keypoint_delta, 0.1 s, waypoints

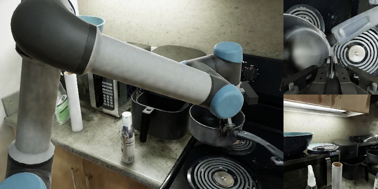R 271 523 698, 13 99 7, 3 7 -100, 6. Camera 648, 0 48 88, 100 0 0

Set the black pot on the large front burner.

R516497408487500504500499518
